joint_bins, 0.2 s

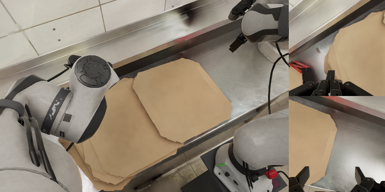R joints -9 -25 -27 -159 -13 150 -42, 366 -534 328, 24 -7 -97, 27 -95 13, 88. L joints 2 -25 -38 -157 12 151 -16, 398 110 338, 40 15 -90, -43 -84 -33, 2. Camera 6 75 988, 42 -22 -88, -45 -89 0

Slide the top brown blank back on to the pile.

129 139 127 129 125 136 126 255 142 144 107 138 149 126 111 0
